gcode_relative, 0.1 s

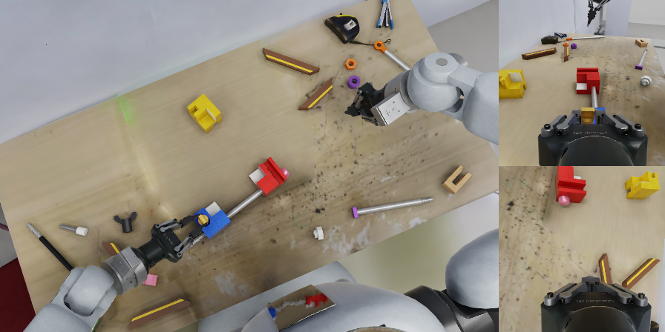R 391 -318 139, 28 27 -92, 93 16 33, 0. L 307 86 98, 21 -84 -50, -97 -24 0, 22. Camera 145 41 1239, 20 -9 -98, -42 -91 0

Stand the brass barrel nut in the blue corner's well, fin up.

T2 G91 G1 X-0.5 Y-0.2 Z-1.4 A0.0 B0.0 C0.0 S15.4
